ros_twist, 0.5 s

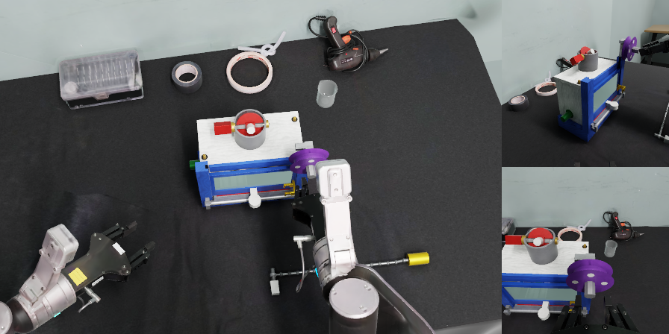R 454 -92 210, 90 -3 -43, -3 -100 0, 26. L 438 204 115, 56 -77 -31, -81 -59 0, 35. Camera 88 58 1110, 41 -6 -91, -14 -99 0

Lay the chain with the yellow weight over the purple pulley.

right_twist: {linear: {x: -0.045, y: 0.004, z: 0.013}, angular: {x: -0.32, y: -0.11, z: 0.60}}
right_gripper: {position: 0.026}
left_twist: {linear: {x: 0.000, y: 0.000, z: 0.000}, angular: {x: 0.00, y: 0.00, z: 0.00}}
left_gripper: {position: 0.036}
